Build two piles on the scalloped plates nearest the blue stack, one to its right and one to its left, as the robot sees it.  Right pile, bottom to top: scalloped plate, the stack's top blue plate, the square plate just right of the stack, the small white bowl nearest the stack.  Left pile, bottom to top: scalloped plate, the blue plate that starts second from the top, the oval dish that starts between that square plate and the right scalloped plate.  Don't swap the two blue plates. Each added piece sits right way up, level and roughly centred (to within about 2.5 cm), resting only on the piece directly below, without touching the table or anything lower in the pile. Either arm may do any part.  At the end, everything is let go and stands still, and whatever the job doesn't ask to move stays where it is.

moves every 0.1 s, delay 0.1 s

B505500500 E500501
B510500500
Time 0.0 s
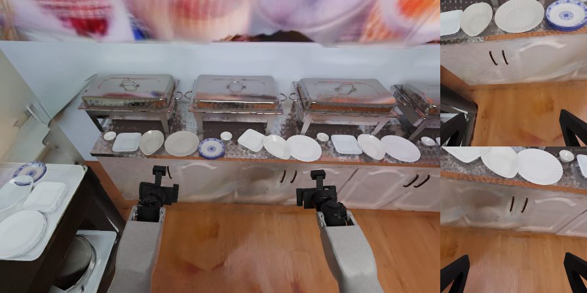C548 R585688357510562577599486498090e572653207 L441685362494562578599514496089e446653211 E500549

B515500499
B518500499
B519500499
B520500499
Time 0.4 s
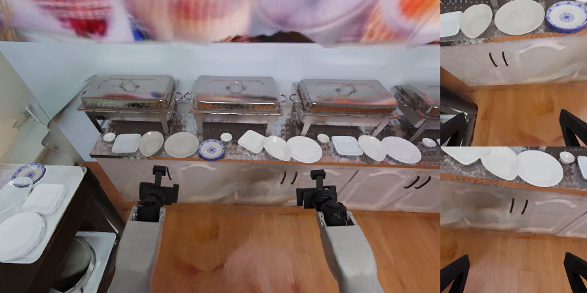C549 R587688359509562578599486500090e577654208 L443686361493562578599514498089e451654210 E500549

B520500499
B520500499
B520500499
B520500499
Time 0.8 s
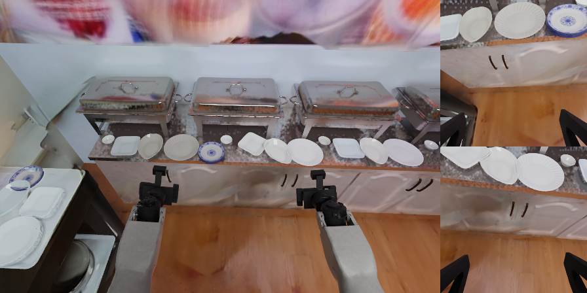C548 R590686364508562578599486500090e581652213 L446683365492562578599514499089e454652214 E500549

B519500499
B519500499
B519500499
B519499499
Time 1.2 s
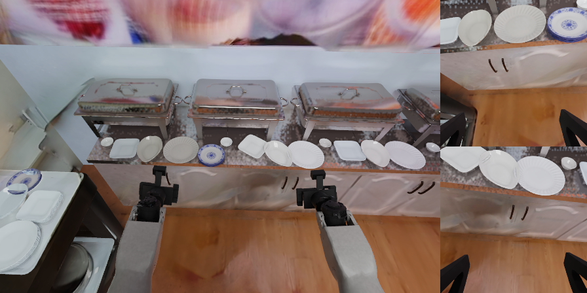C548 R590685366510562577599486499090e578651216 L446683370494562578599514497089e451651219 E500549

B520499499
B520499499
B520499499
B520499499
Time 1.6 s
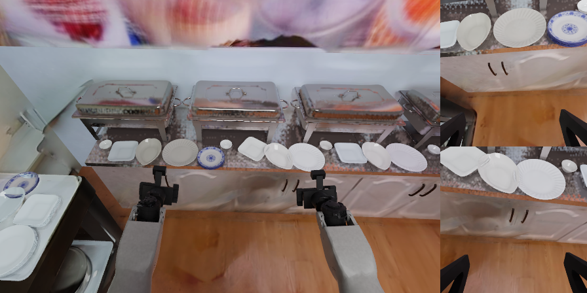C548 R589687363509562578599486500090e578653212 L445684366493562578599514498089e452653215 E500549

B520499499
B520499499
B520499499
B519499499
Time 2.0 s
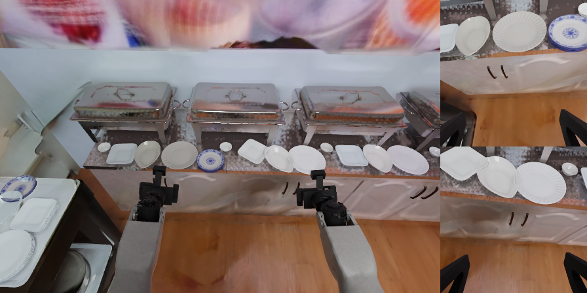C549 R589688362509562578599486500090e579654211 L445685364493562578599514498089e452654213 E500549

B519499499
B519499499
B519499499
B520499499
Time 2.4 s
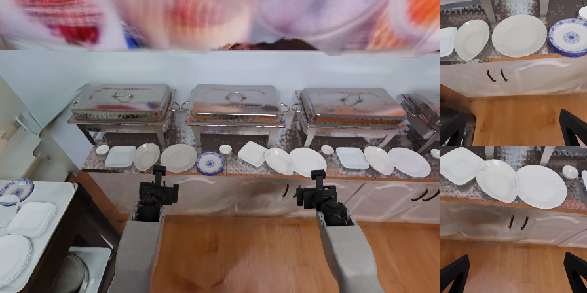C549 R590688361509562578599486499090e579654210 L446685364493562578599514497089e452654213 E500549

B520498499
B520498499
B520498499
B520499499
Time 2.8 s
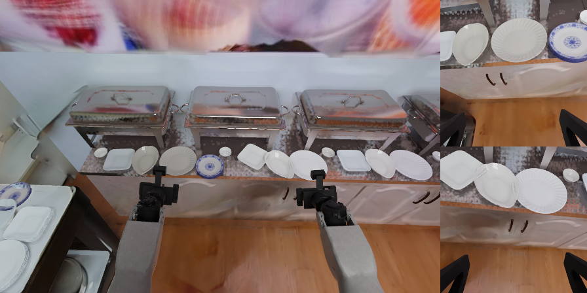C549 R586686356509562578599486500090e576652205 L442684358493562578599514498089e449652207 E500549

B520499499
B520499499
B519499498
B519499498
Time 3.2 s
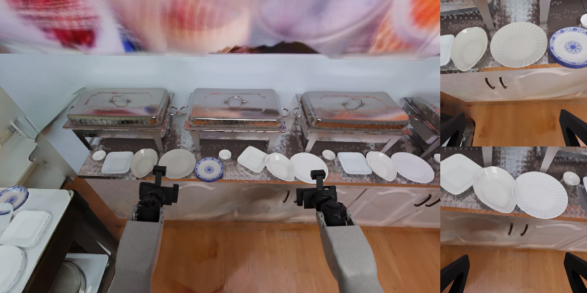C549 R587687362509562578599486500090e577653212 L443685365493562578599514498089e450653214 E500549

B519499499
B520498499
B520498499
B520498499
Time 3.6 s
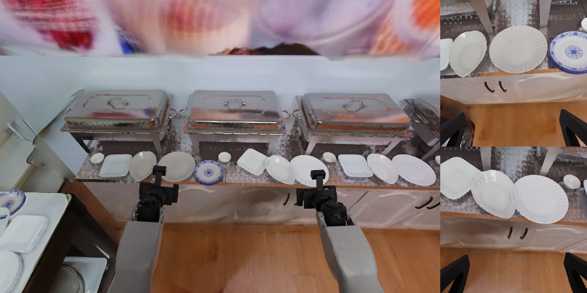C549 R590687360509562578599486500090e580653209 L446684361492562578599514498089e454652210 E500549

B520499499
B520499499
B519499499
B519499499
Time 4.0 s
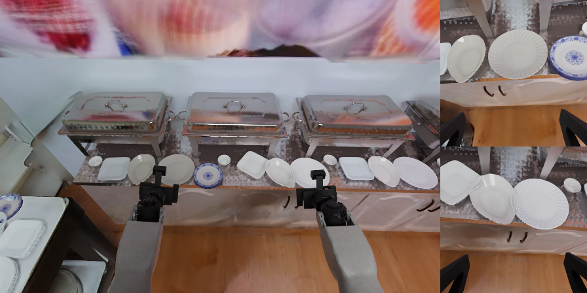C549 R587687361509562578599486499090e576653210 L443685364493562578599514497089e449653213 E500549

B519499499
B520498499
B520498498
B520498499
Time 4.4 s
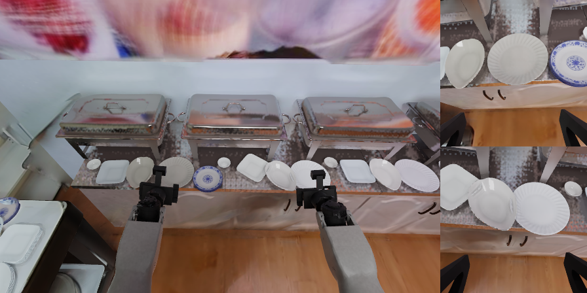C548 R594684365509562578599486500090e584649214 L450681367492562578599514498089e457649216 E500549

B520499499
B520499499
B520499499
B520499499
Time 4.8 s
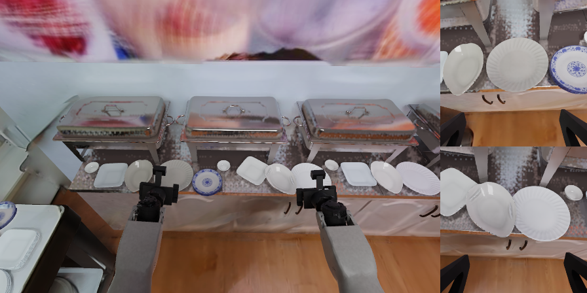C549 R589687358509562578599486500090e579653207 L445684361493562578599514498089e452653210 E500549

B519499499
B519499499
B519498498
B519498498
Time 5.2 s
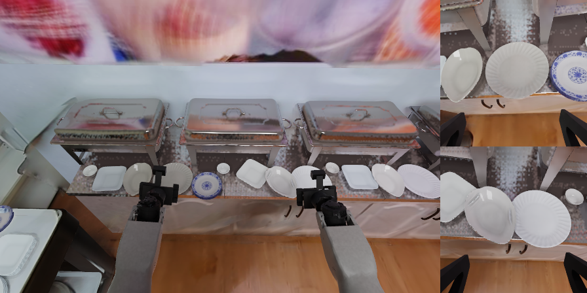C548 R589689363509562578599486500090e579654212 L445686365492562578599514498089e453654213 E500549

B520498499
B520499499
B520499499
B520499499
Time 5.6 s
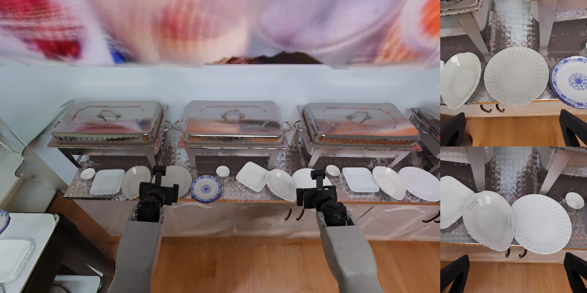C549 R587689361509562578599486500090e577655211 L443687364493562578599514498089e451655212 E500549

B520499499
B520499499
B519498499
B519498499
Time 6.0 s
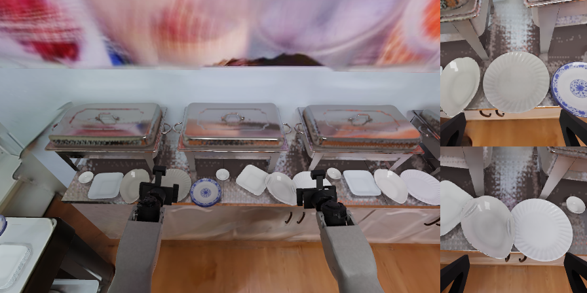C549 R592691358509562578599486500090e582657207 L448688360492562578599514498089e455656208 E500549

B519498499
B520499498
B520499498
B520499499
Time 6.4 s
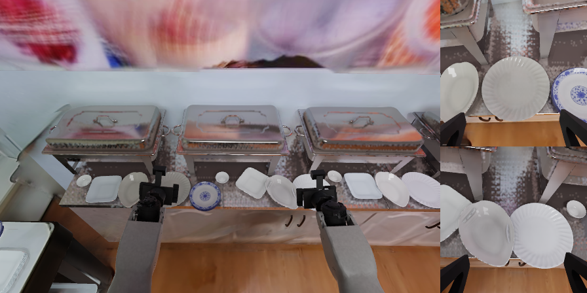C549 R592688359509562578599486500090e581654208 L448685361493562578599514498089e455654210 E500549

B520499499
B520499499
B520499499
B520498499
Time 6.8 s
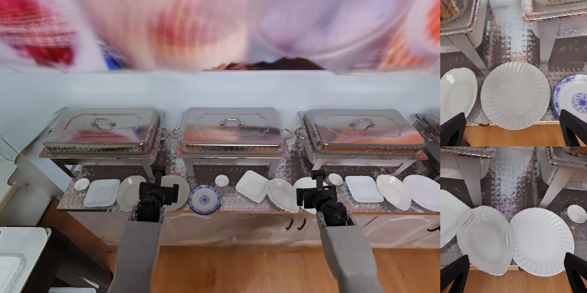C549 R587685365509562578599486500090e578650214 L443682367492562578599514498089e451650216 E500549

B519498499
B519498499
B519499499
B519499499
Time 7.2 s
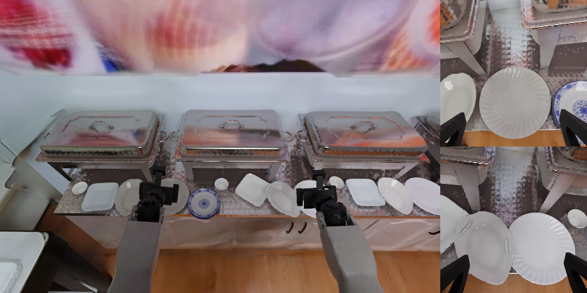C549 R589689363509562578599486500090e579655212 L445686365493562578599514498089e452654214 E500549

B520499499
B520499498
B520499498
B520499499
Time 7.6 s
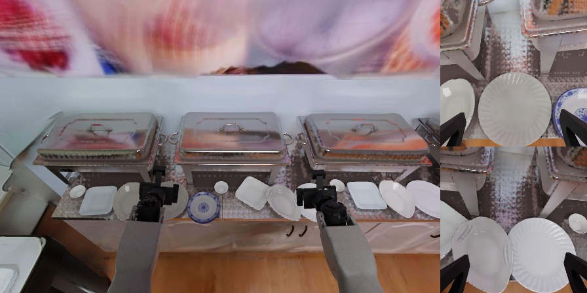C548 R590685362510562577599486499090e579650212 L446682366493562578599514497089e452650214 E500549

B520498499
B520498499
B520498499
B519499499
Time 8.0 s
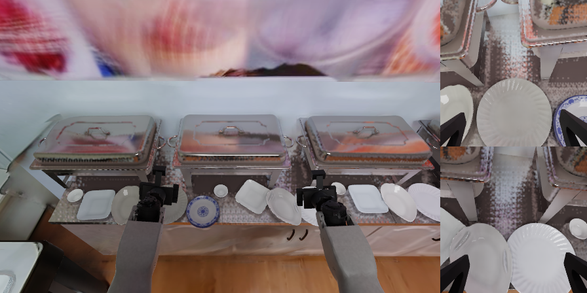C549 R590688360509562578599486499090e579653209 L446685363493562578599514497089e452653212 E500549

B519499499
B519499499
B520499499
B520498499
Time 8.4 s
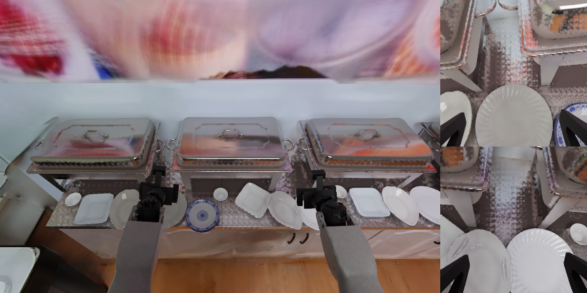C549 R591690359509562578599486500090e581656208 L447687361492562578599514498089e455656210 E500549

B515499499
B510499499
B505499499
hold
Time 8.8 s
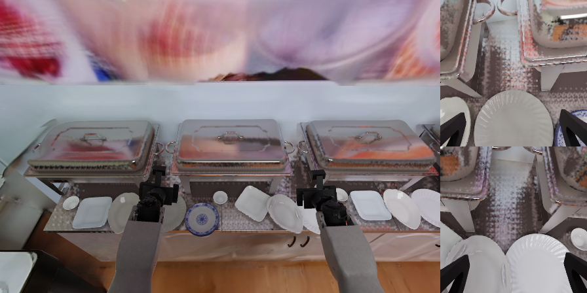C549 R588687360508562578599486501090e579653209 L444684361492562578599514499089e453653209 E500549

hold
hold
R491503497500496497460
R482506493500492494460
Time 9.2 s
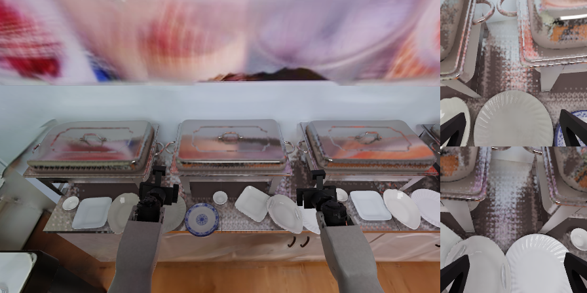C549 R586687359507562578599484503066e581653207 L444684360492562578599514499089e453653209 E500549

R465514486501486489460
R458519480501482485471
R448524474500477482488
R445525473501475480500
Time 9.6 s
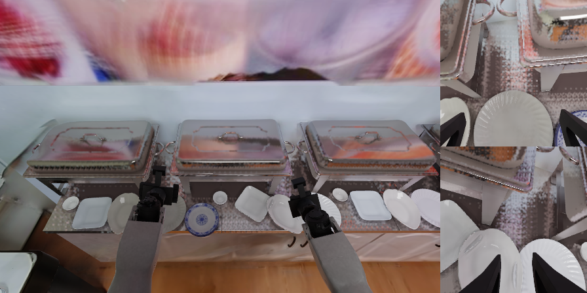C549 R569694353500560580591467525026e587652204 L444684360492562578599514499089e453653209 E500549

R445524475502475479500
R446524476502475479500
R444525476501475479500
R445521480502475479500
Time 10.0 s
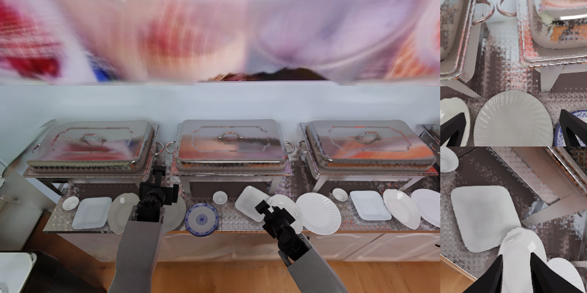C549 R543704341488560579564444553026e596650203 L444684360492562578599514499089e453653209 E500549

R446520483502475479500
R446521483502475479500
R446521483502475479500
R445520484503476480500
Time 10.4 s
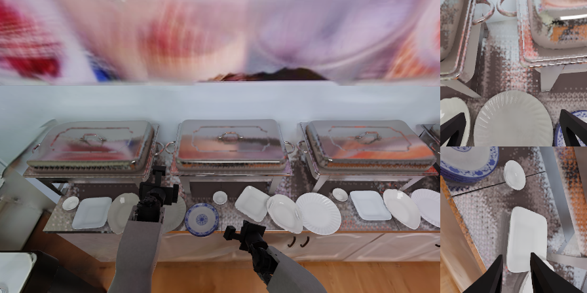C549 R518713330477563574522429567026e600649213 L444684360492562578599514499089e453653209 E500549

R444520485503476480500
R444519486503476480500
R452517495502481484500
R457514505502486489500
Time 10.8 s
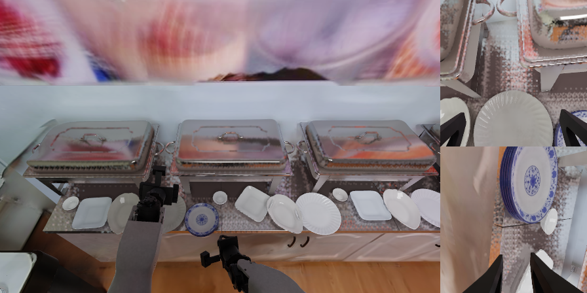C549 R495725321472570566477428566026e595649226 L444684360492562578599514499089e453653209 E500549

R474514517502494495500e471503519
R486516523e473503513
R493514517
R494512509
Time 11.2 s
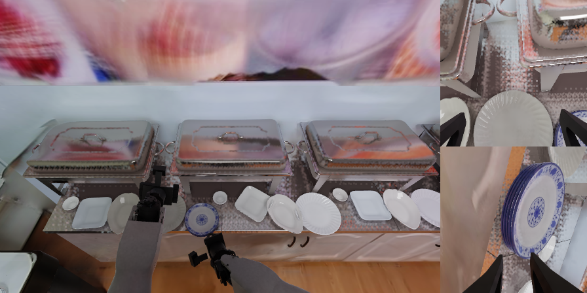C549 R491730327472569566473428564026e587650231 L444684360492562578599514499089e453653209 E500549

R495507507
R494505507
R494503507
R496502505
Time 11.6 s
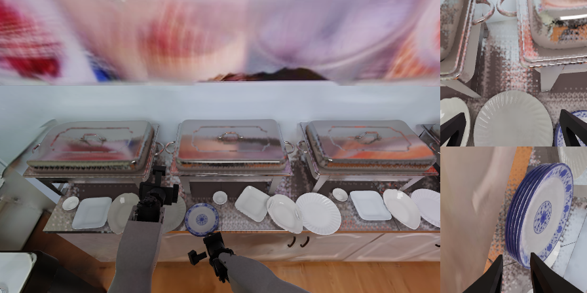C549 R489733329472569566472428563026e584650233 L444684360492562578599514499089e453653209 E500549

R497500504
R498499503
R499499502
R498499502
